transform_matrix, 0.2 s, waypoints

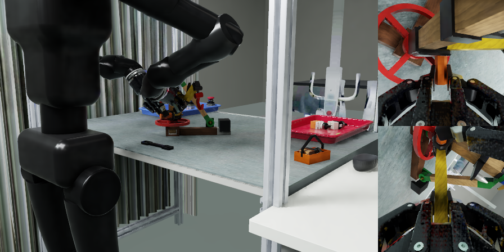R 378 -84 141, 91 23 -33, 14 59 80, 21. L 369 9 84, 25 -57 -78, -28 -82 51, 19. Camera -503 -952 289, 71 68 -19, 69 -72 -1
right matrix: -0.378 0.141 0.915 0.378 0.777 0.586 0.231 -0.084 -0.503 0.798 -0.331 0.141; gripper: 0.021
left matrix: 0.927 -0.278 0.251 0.369 -0.090 -0.815 -0.572 0.009 0.363 0.508 -0.781 0.084; gripper: 0.019

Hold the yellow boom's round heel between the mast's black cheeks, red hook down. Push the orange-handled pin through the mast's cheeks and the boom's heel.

right matrix: -0.380 0.140 0.914 0.378 0.777 0.584 0.233 -0.083 -0.502 0.799 -0.331 0.141; gripper: 0.010
left matrix: 0.923 -0.272 0.271 0.377 -0.072 -0.816 -0.573 0.009 0.377 0.510 -0.773 0.086; gripper: 0.006
